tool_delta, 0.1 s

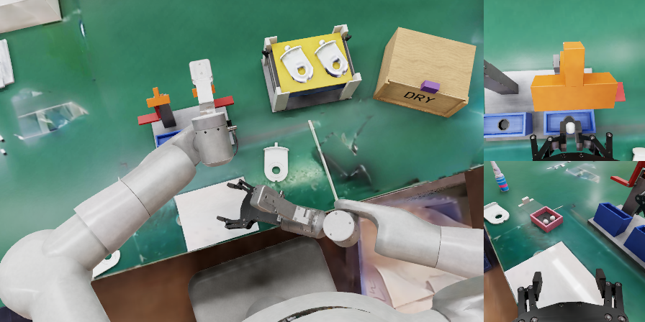R -28 953 135, -88 40 26, 29 0 96, 70. L -69 958 313, -8 92 39, 97 -1 22, 11. Camera 1036, 0 97 23, 100 0 0

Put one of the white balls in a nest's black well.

R500500500500500500501 L501499507501500500496
